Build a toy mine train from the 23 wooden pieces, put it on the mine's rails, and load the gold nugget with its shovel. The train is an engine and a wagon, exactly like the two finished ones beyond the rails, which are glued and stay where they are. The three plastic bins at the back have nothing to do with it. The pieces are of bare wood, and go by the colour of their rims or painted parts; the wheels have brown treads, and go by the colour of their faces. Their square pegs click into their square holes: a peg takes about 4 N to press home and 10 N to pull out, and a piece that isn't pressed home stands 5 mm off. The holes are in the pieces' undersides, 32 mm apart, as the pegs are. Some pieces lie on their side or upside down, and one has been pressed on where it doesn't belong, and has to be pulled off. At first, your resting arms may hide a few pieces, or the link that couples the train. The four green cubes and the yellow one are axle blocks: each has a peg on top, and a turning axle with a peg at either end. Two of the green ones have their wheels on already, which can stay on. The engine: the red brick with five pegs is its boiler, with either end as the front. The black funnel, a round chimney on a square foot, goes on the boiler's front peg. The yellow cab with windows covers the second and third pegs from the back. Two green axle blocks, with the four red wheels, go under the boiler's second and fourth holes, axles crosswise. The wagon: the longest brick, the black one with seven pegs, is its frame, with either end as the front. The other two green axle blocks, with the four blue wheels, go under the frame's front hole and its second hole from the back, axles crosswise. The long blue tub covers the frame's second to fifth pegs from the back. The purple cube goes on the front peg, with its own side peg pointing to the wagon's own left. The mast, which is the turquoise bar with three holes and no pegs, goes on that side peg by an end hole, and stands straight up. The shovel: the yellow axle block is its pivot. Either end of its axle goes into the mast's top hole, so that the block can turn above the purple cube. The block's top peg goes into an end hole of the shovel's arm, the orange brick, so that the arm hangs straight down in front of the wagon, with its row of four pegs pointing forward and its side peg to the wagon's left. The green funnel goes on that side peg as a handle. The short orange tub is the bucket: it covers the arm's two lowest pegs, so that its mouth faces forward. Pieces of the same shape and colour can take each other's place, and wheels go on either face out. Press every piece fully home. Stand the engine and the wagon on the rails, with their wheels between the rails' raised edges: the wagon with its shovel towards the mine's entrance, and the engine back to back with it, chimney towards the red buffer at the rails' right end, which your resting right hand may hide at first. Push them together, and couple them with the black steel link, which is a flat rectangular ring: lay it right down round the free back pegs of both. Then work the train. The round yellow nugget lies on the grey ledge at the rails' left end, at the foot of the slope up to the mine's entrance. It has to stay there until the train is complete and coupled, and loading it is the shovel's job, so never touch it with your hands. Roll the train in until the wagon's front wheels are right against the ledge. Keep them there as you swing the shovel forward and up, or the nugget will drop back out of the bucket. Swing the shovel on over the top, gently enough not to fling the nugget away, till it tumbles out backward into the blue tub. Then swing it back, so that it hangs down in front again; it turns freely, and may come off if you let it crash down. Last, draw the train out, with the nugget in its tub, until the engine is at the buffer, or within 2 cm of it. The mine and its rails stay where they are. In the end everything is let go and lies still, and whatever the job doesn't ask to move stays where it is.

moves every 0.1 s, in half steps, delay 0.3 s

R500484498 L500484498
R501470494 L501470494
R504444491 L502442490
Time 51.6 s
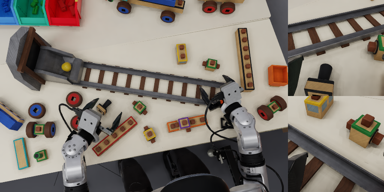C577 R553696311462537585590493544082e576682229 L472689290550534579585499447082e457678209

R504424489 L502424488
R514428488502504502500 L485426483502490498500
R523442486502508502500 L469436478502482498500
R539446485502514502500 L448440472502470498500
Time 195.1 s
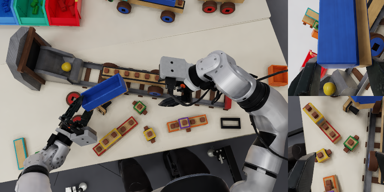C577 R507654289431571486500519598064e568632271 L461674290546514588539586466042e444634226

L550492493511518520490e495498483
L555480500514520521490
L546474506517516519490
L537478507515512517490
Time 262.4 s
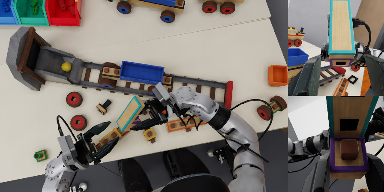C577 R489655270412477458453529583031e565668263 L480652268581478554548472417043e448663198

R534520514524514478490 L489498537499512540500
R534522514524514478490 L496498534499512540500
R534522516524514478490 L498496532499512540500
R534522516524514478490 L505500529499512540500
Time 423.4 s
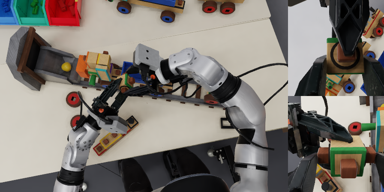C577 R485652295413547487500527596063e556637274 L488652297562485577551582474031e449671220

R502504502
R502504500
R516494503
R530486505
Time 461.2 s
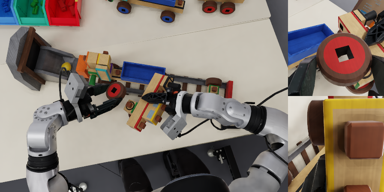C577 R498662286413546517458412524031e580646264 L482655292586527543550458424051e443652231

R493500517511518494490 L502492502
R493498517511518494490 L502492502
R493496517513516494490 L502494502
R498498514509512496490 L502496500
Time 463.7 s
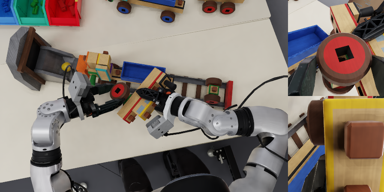C577 R495662290421548538456412521031e574646268 L484656292591522536542457420051e444654233

L498504500
L498504500
hold
hold
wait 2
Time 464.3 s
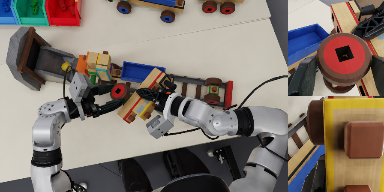C577 R495662290421548538456412521031e574646268 L484657292590522537543457420051e444654233

R500492502502500502490 L502510498
R497488504503500505490 L505518497496502501490
R493478505506500509490 L507524495494502501490
R490468508510502512490 L507526495491500503490
R490462510512502514490 L507528493489500502490
R488454512515500517490 L507532493487500502490
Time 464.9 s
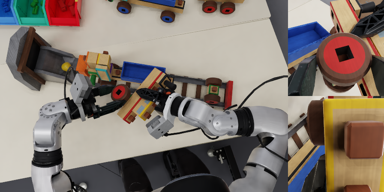C577 R495662290421548538456413521031e574646268 L485658291591522536542457420051e444655232

R490456510513500517490 L507528493488500500490
R490458510514500515490 L505526495490500500490
R490456510513500517490 L505522493490502500490
R490456510513500517490 L505522493490502500490
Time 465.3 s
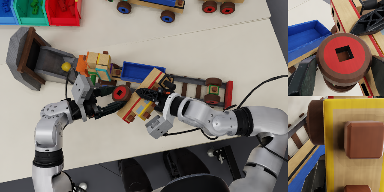C577 R495662290421548538456412521031e574646269 L485659291591523536542458420051e444655232

R493464507512500512490 L505516495492502501490
R495472505508500510490 L505512497494500501490
R495480503507500507490 L503510496494500501490
R498486502503500505490 L503508496
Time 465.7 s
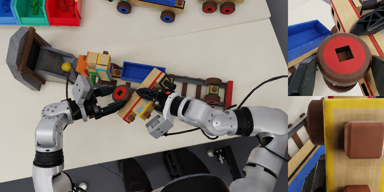C577 R495662290421548538456413521031e574646269 L485659291591522536542458420051e444656232

R500492500502500502490 L502506498496500499490
R500498500500500500490 L502504498
R502502498498500500490 L500500500500500500490
hold
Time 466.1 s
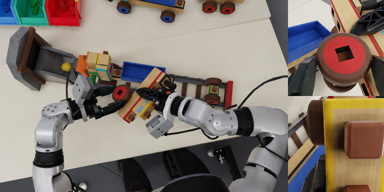C577 R495662290421548538457412520031e574646268 L485659291590522536543458420051e444655232

hold
hold
hold
hold
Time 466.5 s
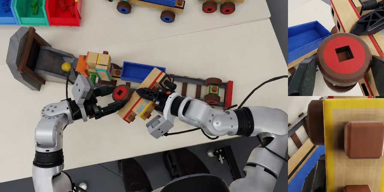C577 R495661290421548538457412520031e574646268 L485659291590522536542458420051e444655232

hold
L500502500498500500514
L500502500498500500514
L500502500498500500512
R502508498
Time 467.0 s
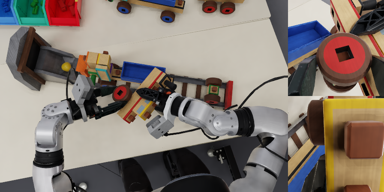C577 R495662290421548538457412521031e574646268 L485659291591522536542458420052e445656232

R502508498
R502508500
R500506500
R500504500 L487494494
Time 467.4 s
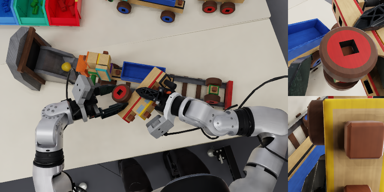C577 R495661290420547538458411520031e574646268 L485660291590523536543457420064e445656232

R500504500 L472490489
L449484481
L431480475
R513494506492508497490 L448486482
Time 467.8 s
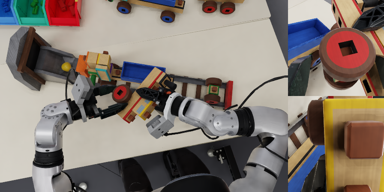C577 R495661290421547538457412520031e574646268 L484659290591523536542457420064e444655231

R524486513487514496490 L475492493
R542476518477522494490 L494496499
R547470519470526495490 L496498499
R553472522467528494490 L496498499
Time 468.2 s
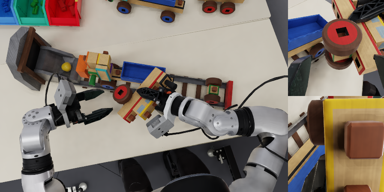C577 R496661291422550539456413523031e574645268 L476657287591523536542456420064e442652228

R553476522467528494490 L496498501
R557480524467530494490
R557484524467530494490
R557490524465530494490
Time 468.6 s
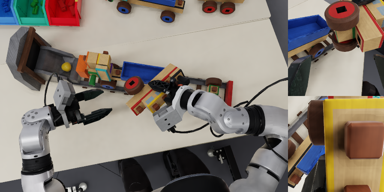C577 R504657294431560541457421543031e577641267 L475657287591522536542457420064e442652228

R557494524465532494490
R557500524465532492490 Le497490495
R557506524467530492490 Le497488495
R559516525465530492490
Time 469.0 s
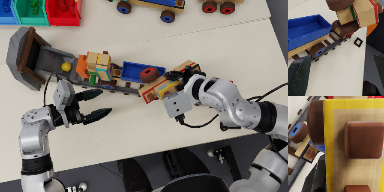C577 R514655298442571539463434565031e578637266 L475657287591523536542457420064e442651228

R559524523465532492490 L504504499
R559528523465532492490
R559534523465532492490
R559542523465530492490
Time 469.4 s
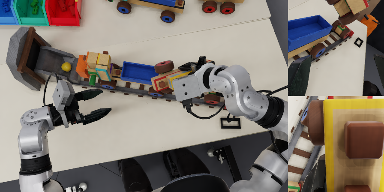C577 R523656303452581534473450582031e579634266 L475657287590523536542458420064e442650228

R559546523467530492490
R557554521467528490490
R557562521467530490490
R540546513477520494490
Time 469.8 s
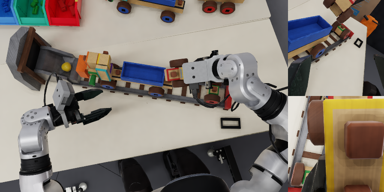C577 R532662307462589525487469594031e578634266 L475657287591522536542457420064e442650227

R534544512481518494490
R531542510483514495490e493500505
R531544510483514495490e489500506
R527538507482514497490
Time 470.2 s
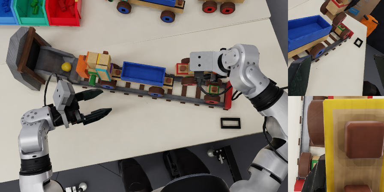C577 R540671310469594515501485599031e577636267 L475657287591522536542457420064e442650227

R516522503490508500490
R512516502492506501490
R512516500492506501490
R512518502492506499490
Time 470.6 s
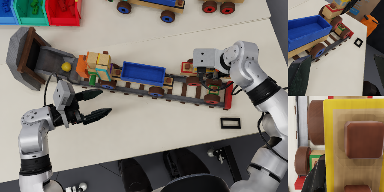C577 R545678312474596509508493599031e575637268 L475657287591523536542457420064e442650227

R510518500492504499490
R510516500492504499490
R512516500492504499490e493494503 Le497490495
R512516500494504499490e493492503 Le497490495
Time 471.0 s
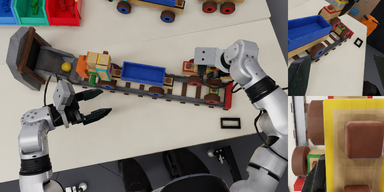C577 R546681313474596507512496599031e574638269 L475657287591523536542457420064e442650227

R509512497494504501490
R506504499
R502498500 L498496502
R498496500 L498496502
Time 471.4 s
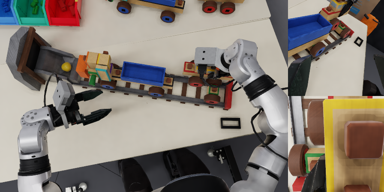C577 R548684313476597504513500599031e573638270 L475657286590523536542457420064e441649227

R498496498
R498496498
hold
hold
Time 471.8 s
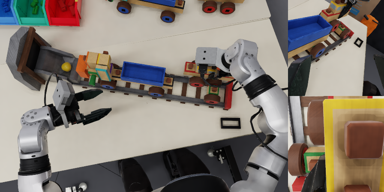C577 R549685313476597503514500599031e572638270 L475657287590523536543457420064e441649227

hold
hold
hold
R495504483
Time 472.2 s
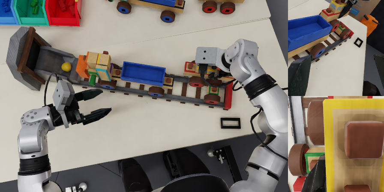C577 R548684313475597503515501599031e573637269 L475657287590523536543457420064e441649227

R492506468502500500490
R489508461
R484508465501498504490
R483506472
R488504477
R489504482
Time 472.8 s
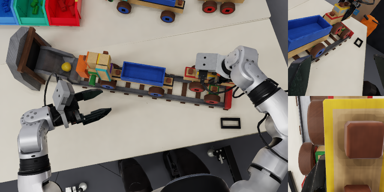C577 R548685308476597504515500599031e576637267 L475657287590523536542457420064e441649227

R493504484
R494506491
R497508495
R498510500
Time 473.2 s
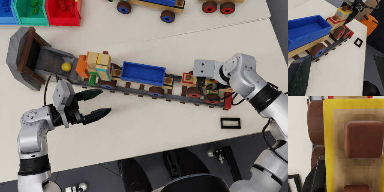C577 R546685304475597504514500599031e579637266 L475657287590523536542457420064e441649227

R498512500
R498508502
R496504501
R494502501
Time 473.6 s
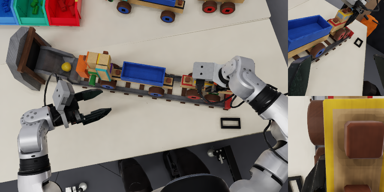C577 R546687303475597504514500599031e579637265 L475657287590523536542457420064e441649227

R496502499
R496500499
hold
hold
hold
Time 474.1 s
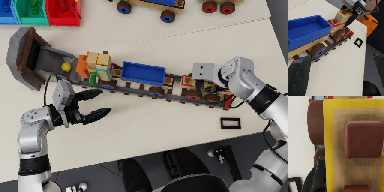C577 R546687303475597504514500599031e579638266 L475657287590523536542457420064e441649227

hold
R500504500
R500506500
R500504500
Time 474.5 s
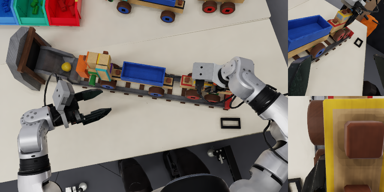C577 R546687303474596504514500599031e579638265 L475657287590523536542457420064e441649227

R498502500
hold
hold
hold
hold
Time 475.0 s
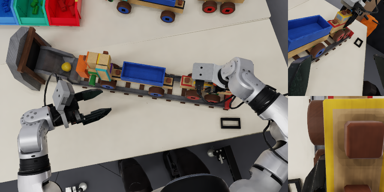C577 R546688303474597504514500599031e579638265 L475657287590523536542457420064e441649227

hold
R500502500
R500504500
R500504500
R500504500
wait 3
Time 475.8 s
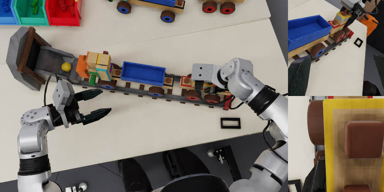C577 R546689303474597504514500599031e579638265 L475657287590523536542457420064e441649227

hold
R500508498
R503516494
R503522492496500497490
R506524489494502497490
R509530485491502496490
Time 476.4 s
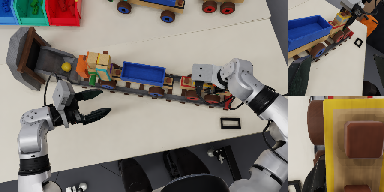C577 R546690303474597504514500599031e579639265 L475657287590523536542457420064e441649227

R511534484489502494490
R509528485491502496490
R511528484491502494490
R511526484491502494490
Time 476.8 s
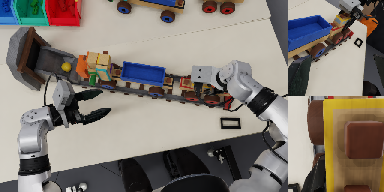C577 R546691303474596504514499599031e580640265 L475657287590523536542457420064e441649227

R511526484491502494490
R507512493496500497490
R500498502502500500490
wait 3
R504502501
R504502501
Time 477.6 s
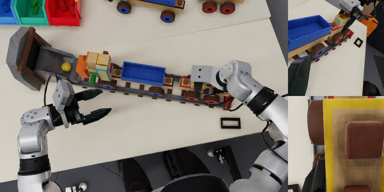C577 R545691303473596504514500599031e579640265 L475657287590523536542457420064e441649227

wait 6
R494502499
R488502498
R484502497
R480502496
R478502496
R478502496
R485502495
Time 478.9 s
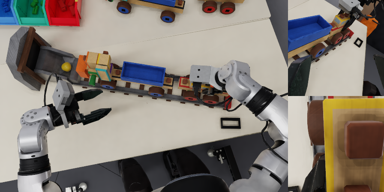C577 R544691303474596505515499599031e579640266 L475657287590523536542457420064e441649227

R491502494
R495502493
R495502493
R497502493
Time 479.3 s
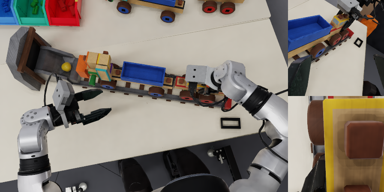C577 R542691303474596506515498599031e578640267 L475657287590523536542457420064e441649227

R497502493
R497502495
R497502495
R497502495
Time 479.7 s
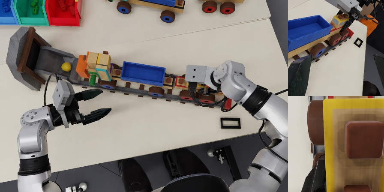C577 R542691303474596506515498599031e578640267 L475657287590523536542457420064e441649227

R499502496
R499502496
R499502496
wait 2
R500502498498498500514
